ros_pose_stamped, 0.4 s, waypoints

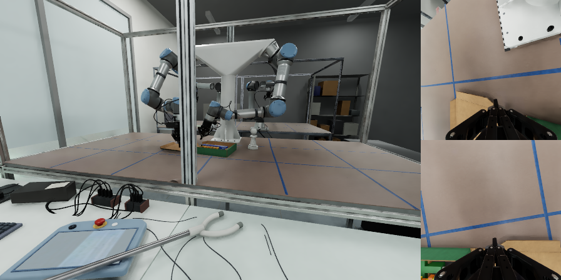R 570 -233 60, 0 0 -100, -18 -98 0, 0. L 263 -172 58, -7 -40 -92, 16 90 -40, 0. Camera 1688 256 341, -95 -23 -20, -24 97 0
right_pose: {position: {x: 0.5697, y: -0.2326, z: 0.0597}, orientation: {x: -0.996, y: 0.091, z: -0.002, w: 0.002}}
right_gripper: {position: 0.0000}
left_pose: {position: {x: 0.2627, y: -0.1721, z: 0.0577}, orientation: {x: -0.088, y: -0.975, z: 0.205, w: 0.016}}
left_gripper: {position: 0.0000}

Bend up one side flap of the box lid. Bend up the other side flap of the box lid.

right_pose: {position: {x: 0.5731, y: -0.2677, z: 0.0547}, orientation: {x: -0.996, y: 0.089, z: 0.003, w: 0.003}}
left_pose: {position: {x: 0.2456, y: -0.2072, z: 0.0527}, orientation: {x: -0.089, y: -0.974, z: 0.207, w: 0.012}}
